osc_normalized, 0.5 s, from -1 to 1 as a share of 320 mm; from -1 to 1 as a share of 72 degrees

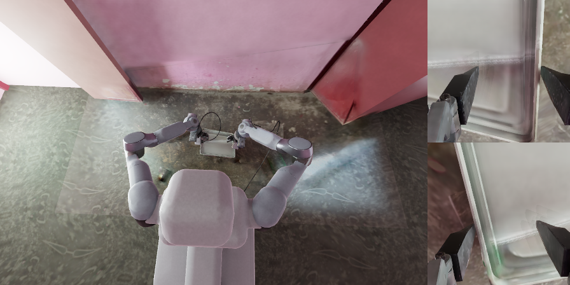R 460 -145 134, 3 23 -97, 9 97 23, 62. L 476 62 136, -1 -22 -97, 8 97 -22, 59. Camera 40 -36 1433, 30 2 -95, 4 -100 -1

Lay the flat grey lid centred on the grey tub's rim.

[0.011, 0.000, -0.038, 0.000, 0.000, 0.000, -0.18, 0.010, 0.001, -0.038, 0.000, 0.000, -0.001, -0.13]
